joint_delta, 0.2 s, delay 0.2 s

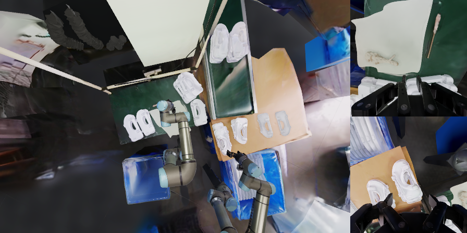R joints 121 -98 106 -108 -86 -9, 327 71 285, 9 16 -98, -66 75 6, 88. L joints 144 -93 114 -115 -106 71, 220 713 199, 25 -10 -96, 29 96 -2, 29. Camera 141 604 1424, 2 2 -100, 74 -68 0

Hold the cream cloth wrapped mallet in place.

R608668373511530490500 L564628486409507578501
